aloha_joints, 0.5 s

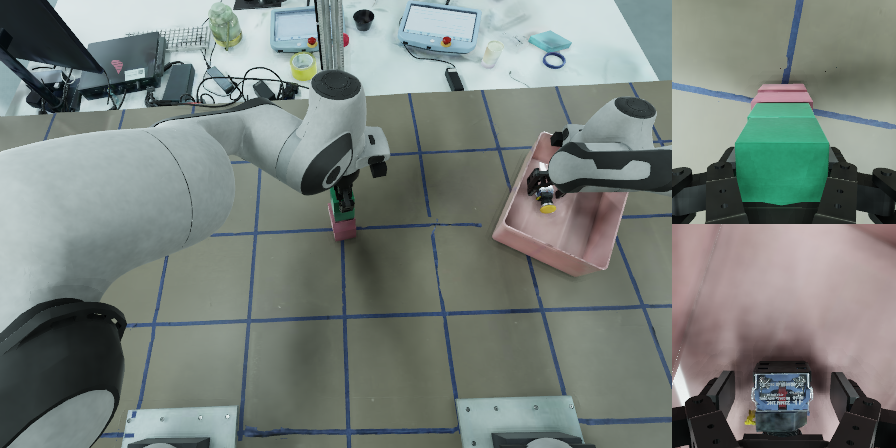R joints -32 55 16 -94 -23 145 -39, 639 -559 23, 0 0 -100, -16 -99 0, 64. L joints -30 34 -5 -99 4 133 -2, 555 -1 193, 0 0 -100, -98 -19 0, 44. Camera 183 -11 876, 41 3 -91, -2 -100 -4
[-0.527, 0.585, -0.079, -1.733, 0.063, 2.316, -0.033, 0.52, -0.553, 0.964, 0.281, -1.634, -0.408, 2.534, -0.674, 0.75]

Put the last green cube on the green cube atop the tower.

[-0.526, 0.586, -0.079, -1.733, 0.063, 2.315, -0.033, 0.99, -0.552, 0.965, 0.280, -1.632, -0.409, 2.534, -0.673, 0.23]
